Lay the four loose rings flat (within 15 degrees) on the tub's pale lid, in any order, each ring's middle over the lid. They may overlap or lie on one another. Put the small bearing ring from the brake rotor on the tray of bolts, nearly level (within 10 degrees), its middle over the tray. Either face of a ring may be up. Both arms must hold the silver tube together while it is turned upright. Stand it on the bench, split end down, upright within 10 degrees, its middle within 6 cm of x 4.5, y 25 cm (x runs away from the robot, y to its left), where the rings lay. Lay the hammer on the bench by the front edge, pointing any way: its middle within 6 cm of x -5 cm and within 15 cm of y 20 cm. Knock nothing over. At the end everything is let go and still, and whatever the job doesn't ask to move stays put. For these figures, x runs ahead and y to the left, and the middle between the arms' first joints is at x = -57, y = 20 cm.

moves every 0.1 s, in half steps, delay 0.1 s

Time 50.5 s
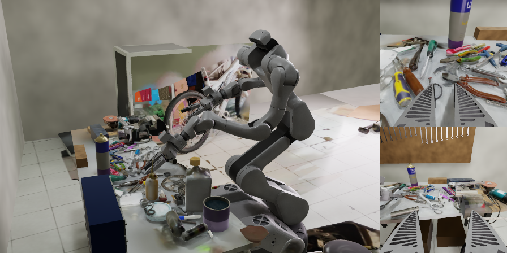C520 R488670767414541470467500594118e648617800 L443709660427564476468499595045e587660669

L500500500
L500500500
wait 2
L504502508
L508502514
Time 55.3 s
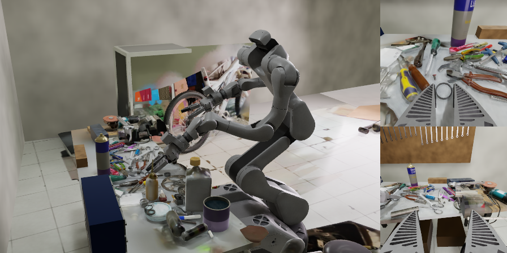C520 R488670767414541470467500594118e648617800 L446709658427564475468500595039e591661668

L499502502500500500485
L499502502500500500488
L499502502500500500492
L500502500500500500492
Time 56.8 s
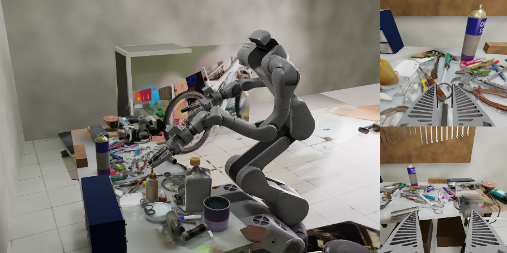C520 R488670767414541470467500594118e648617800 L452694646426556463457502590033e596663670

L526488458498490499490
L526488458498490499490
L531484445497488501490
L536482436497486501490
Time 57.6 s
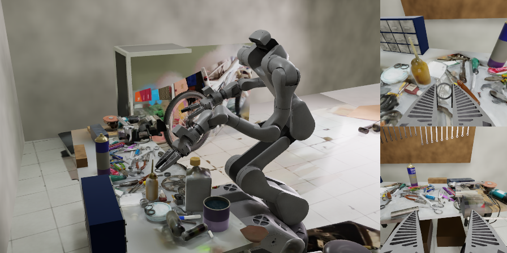C520 R488670767414541470467500594118e648617800 L463689627432555451444504582033e600663670

L522488457496490501490
L517486453497490501490
L519482437497486501490
L522478429497484501490
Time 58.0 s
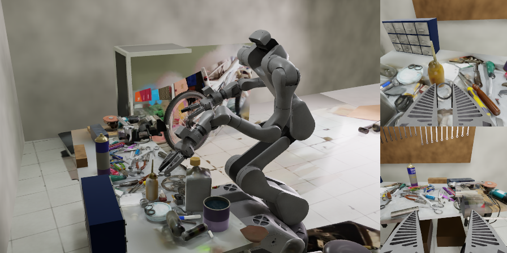C520 R488670767414541470467500594118e648617800 L468687616437554444437506577033e601663669

L512486455497490501490
L509486452503486499490
L509484435508480496490e446490514
L504480436510480497490
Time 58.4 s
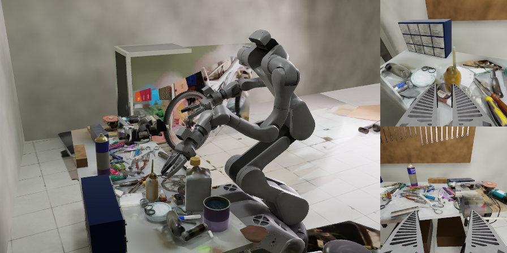C520 R488670767414541470467500594118e648617800 L472685604444555438429507570033e597662669

L497480439511480498490
L493480431512476496490
L487480442512480496490
L483478443511482498490
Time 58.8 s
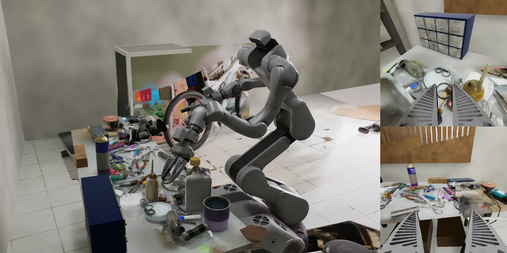C520 R488670767414541470467500594118e648617800 L473683590457562435419504558033e582658670

L483480434511480498490
L480478431511478498490
L482478457507486498490
L482490457509486499490
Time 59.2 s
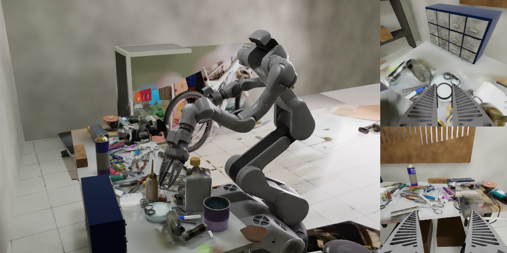C520 R488670767414541470467500594118e648617800 L471682578468569435412503547033e568649666

L490512441514480497490e434440476
L486504444511482498490e439438476
L472512471511492500490
L483532477512496496490
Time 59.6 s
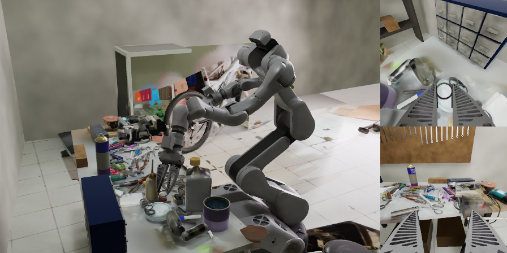C520 R488670767414541470467500594118e648617800 L470686568478576439407503537033e558640661

L494536476512496496490
L492524480509496499490
L494518483506498500490
L494516487504498499490
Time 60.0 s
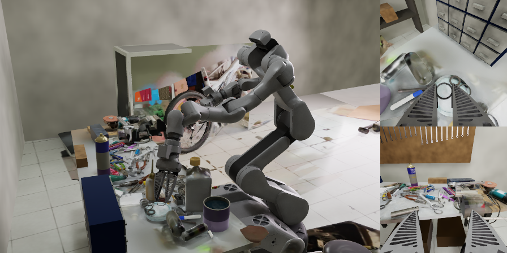C520 R488670767414541470467500594118e648617800 L469694565482581444406503535033e555634655

L498512489504498499490e489484496
L496510492e489486500
L489504500
L495506496502498501490
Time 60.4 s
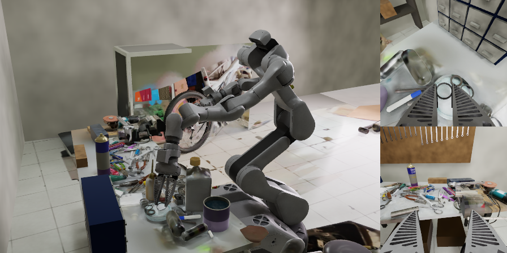C520 R488670767414541470467500594118e648617800 L469697564483583447406503535033e553631653

L500508494
L499506491502498501490
L501506492
L498500493
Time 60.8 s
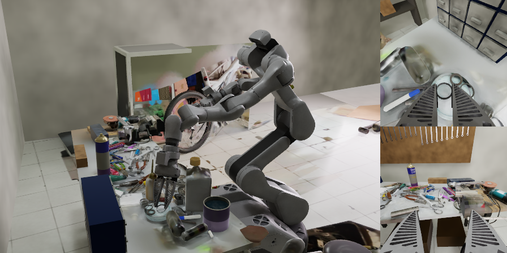C520 R488670767414541470467500594118e648617800 L469700564484584448406503534033e553630651

L498496495
L498496495
L498496495
L499496497
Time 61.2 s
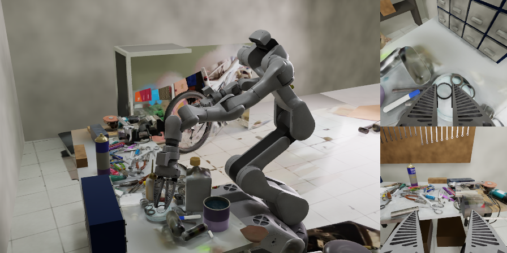C520 R488670767414541470467500594118e648617800 L469700563484584448406503534033e553630651

hold
hold
hold
hold
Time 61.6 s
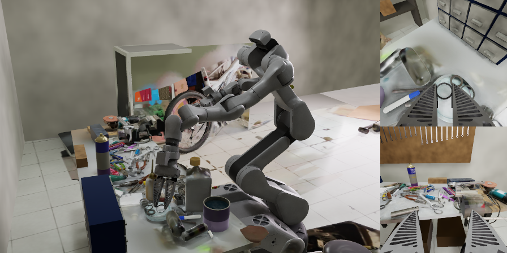C520 R488670767414541470467500594118e648617800 L469699563483584448406502534033e553630651

L500502500501500498514
L500502500501500498511
L499496497500500500508
L501498496
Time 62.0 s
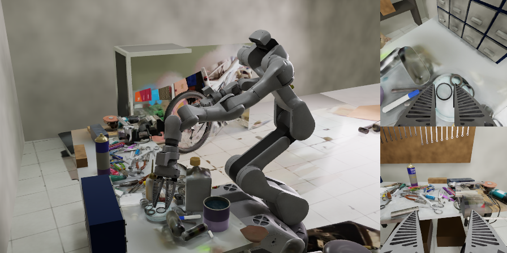C520 R488670767414541470467500594118e648617800 L469700563483584448406503534042e553629651

hold
hold
L498478506497502501500
L495454507492502504500
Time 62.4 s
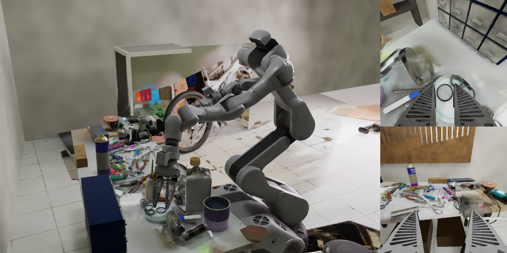C520 R488670767414541470467500594118e648617800 L469697563483583448406502534042e553630652

L493422514486504508500
L495404519482506508500
L502416537479512510500
L508438554479518511500
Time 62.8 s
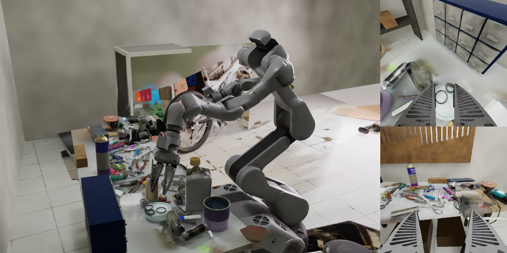C520 R488670767414541470467500594118e648617800 L466680565476576440407500538042e554635659

L518480566482524508500
L526510569483530505500
L530526570483530505500
L533532567482530504500
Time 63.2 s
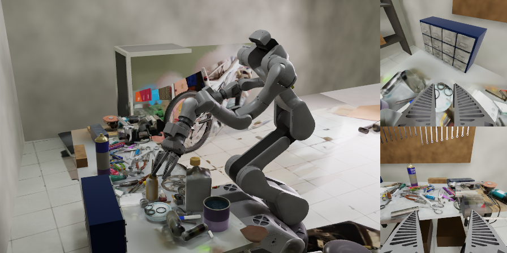C520 R488670767414541470467500594118e648617800 L466673579458564436416500555042e567649668

L527528542489518502500
L526524539489518502500
L513514558485528507500e618536475
L516518538488520504500e591524473
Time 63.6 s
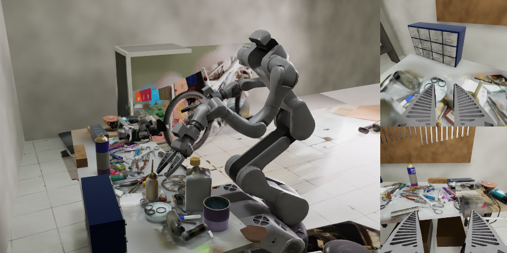C520 R488670767414541470467500594118e648617800 L469676591444556439428502569042e586659669

L523520530489518500500
L509514557489530502500
L511520564494536498500
L511522557500536494500
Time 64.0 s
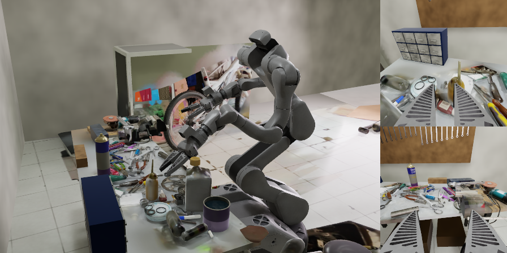C520 R488670767414541470467500594118e648617800 L470679602432551448442506581042e604662663

L509520557501538492500
L508520560501538492500
L508522560501538492500
L505522562501538492500e539464427
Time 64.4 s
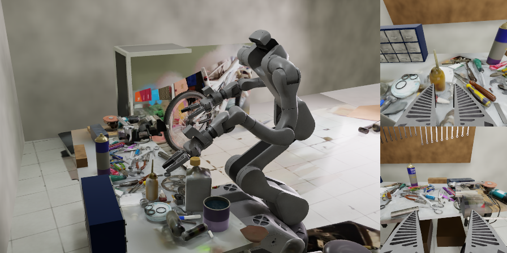C520 R488670767414541470467500594118e648617800 L471683615422555469467506594042e615659652

L503522561501538492500e532458424
L501520556500538494500
L500520558500538494500
L499520555501538492500
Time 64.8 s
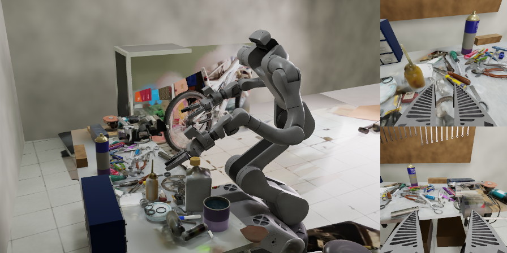C520 R488670767414541470467500594118e648617800 L471688631420560496498504600042e620650637

L497518554501538492500
L495512549500538494500
L495516549501538496496
L494518547501536496500
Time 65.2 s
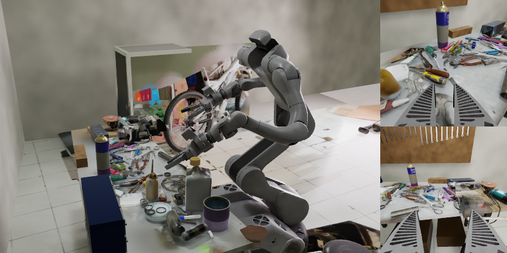C520 R488670767414541470467500594118e648617800 L470692643425564517523502597042e619642628

L494508521499522497500
L490506509496516499500
L492518523499518497500
L491516520499518497500
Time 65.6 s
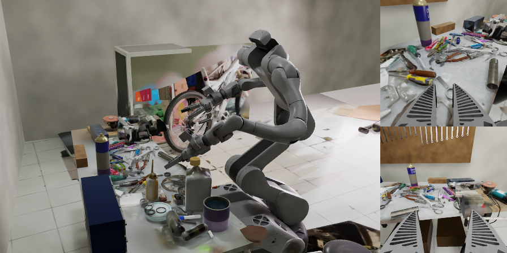C520 R488670767414541470467500594118e648617800 L470697651431566530540500592038e615636622

L490508511498514499500
L491506507498508499500
L494508506496506499500
L494510506
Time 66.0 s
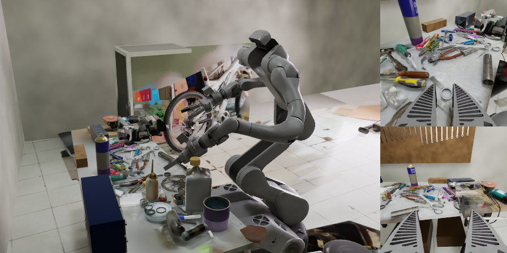C520 R488670767414541470467500594118e648617800 L469700655435567536548499588038e610634620

L492506504498504499500
L494506504
L495504502498504499500
L496508505
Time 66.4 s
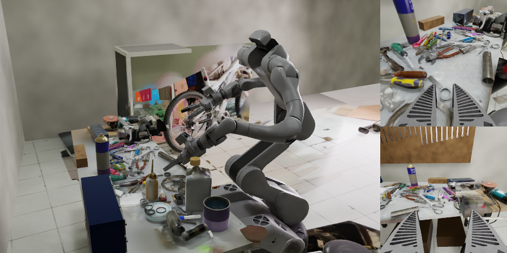C520 R488670767414541470467500594118e648617800 L469702656438569537551499586038e608633620

L495504502498504499500
L495502502
L494496498
L496496499
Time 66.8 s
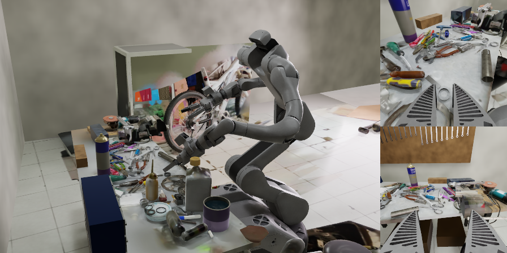C520 R488670767414541470467500594118e648617800 L468703657439569538552499585038e606633620

hold
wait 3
L503504499
L504510499
L507514498
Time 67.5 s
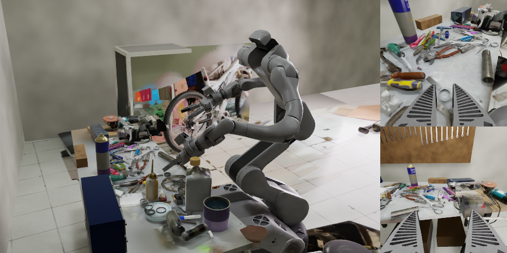C520 R488670767414541470467500594118e648617800 L468703657438569538552500585038e606633620

L505512498
L505512498
L505514498
L507516498
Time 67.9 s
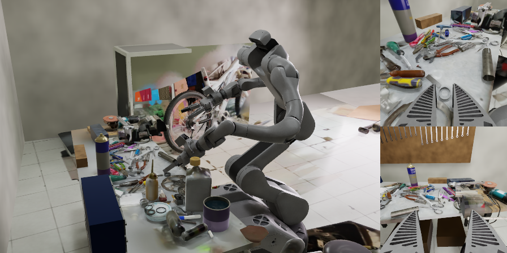C520 R488670767414541470467500594118e648617800 L469705656438569538552500585038e607633620

L507512498
L504512499
L503514499
L502514501
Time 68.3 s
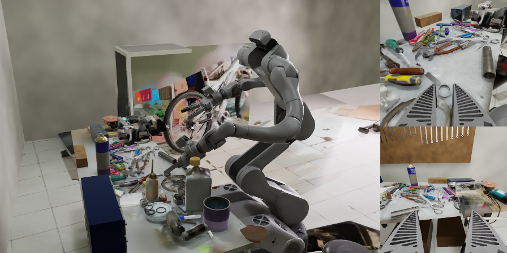C520 R488670767414541470467500594118e648617800 L469707656438569538552500585038e607634620

L500512500
L501508498
L501506498
L501506498
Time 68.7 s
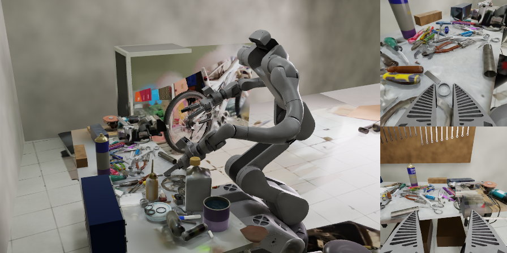C520 R488670767414541470467500594118e648617800 L469708656438569538552500585038e607634620

L501506498500498500495
L502504501500498500495
L502502501500500500492
L500502500500500500492
